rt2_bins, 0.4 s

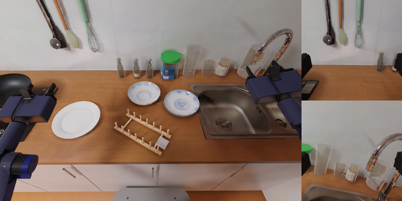R 518 -424 353, 99 1 11, -2 -96 29, 82. L 471 432 295, 99 2 11, 2 -100 0, 82. Base. Head 0 47. Camera 46 -2 672, 68 1 -73, 0 -100 0

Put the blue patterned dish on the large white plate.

0 128 128 128 128 128 128 0 130 125 128 135 127 123 127 128 128 128 128 128
